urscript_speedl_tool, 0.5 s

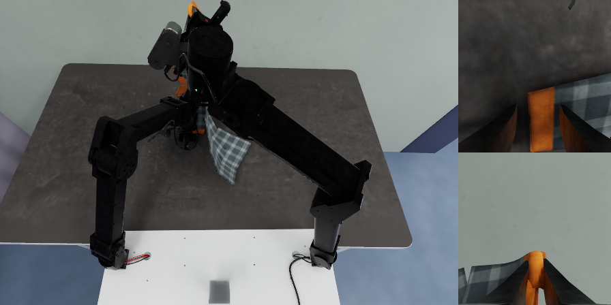R -64 299 473, -18 -8 98, 61 -79 5, 12. L -135 813 549, 1 94 34, 3 -34 94, 36. Camera 832, 1 87 49, 100 -1 0

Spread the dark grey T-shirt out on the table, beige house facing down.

speedl(in_tool([0.000, 0.000, 0.000, 0.00, 0.00, 0.00]), a=5) # right
rq_move(255) # right
speedl(in_tool([0.001, 0.000, -0.002, 0.01, 0.01, 0.00]), a=5) # left
rq_move(255) # left
